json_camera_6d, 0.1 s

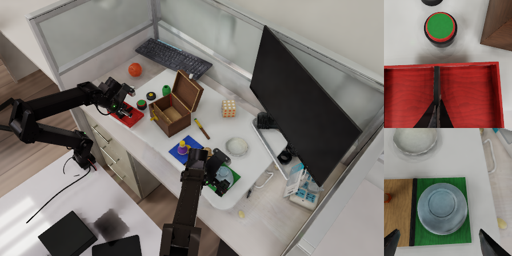R 89 177 1105, 47 12 87, 68 58 -45, 86. L -296 -70 1310, 28 24 93, 80 48 -37, 5. Camera 1063, 0 -61 -79
{"right": {"position": [0.089, 0.177, 1.105], "rotation": [0.562, -0.805, -0.193, 0.681, 0.582, -0.445], "gripper": 0.086}, "left": {"position": [-0.296, -0.070, 1.310], "rotation": [0.535, -0.843, 0.050, 0.795, 0.483, -0.366], "gripper": 0.005}}

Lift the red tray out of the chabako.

{"right": {"position": [0.088, 0.177, 1.105], "rotation": [0.562, -0.805, -0.193, 0.681, 0.582, -0.445], "gripper": 0.087}, "left": {"position": [-0.290, -0.061, 1.334], "rotation": [0.528, -0.849, 0.014, 0.791, 0.485, -0.373], "gripper": 0.000}}
